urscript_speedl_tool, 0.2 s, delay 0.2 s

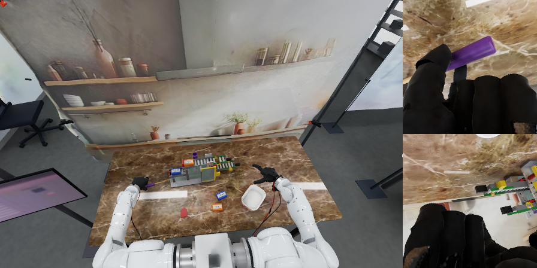R 353 1093 574, -81 58 10, -12 0 -99, 96, tips -48 -73 210, -30 -213 203, -24 -127 100, -12 -129 91, 9 -120 82. L -416 1196 562, 33 94 9, -32 2 95, 18, tips -20 129 201, -11 149 190, -28 125 101, -16 122 93, 2 118 86. Camera 1237, -2 75 66, 100 2 0

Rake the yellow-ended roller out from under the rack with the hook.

speedl(in_tool([0.000, 0.000, 0.000, 0.00, 0.00, 0.00]), a=5) # right
rq_move(0) # right
set_thumb([0.000, 0.000, 0.000]) # right
set_index([0.000, 0.000, 0.000]) # right
set_middle([0.000, 0.000, 0.000]) # right
set_ring([0.000, 0.000, 0.000]) # right
set_little([0.000, 0.000, 0.000]) # right
speedl(in_tool([-0.143, 0.011, 0.051, 0.01, -0.03, 0.10]), a=5) # left
rq_move(255) # left
set_thumb([0.000, 0.000, 0.000]) # left
set_index([0.000, 0.000, 0.000]) # left
set_middle([0.000, 0.000, 0.000]) # left
set_ring([0.000, 0.000, 0.000]) # left
set_little([0.000, 0.000, 0.000]) # left
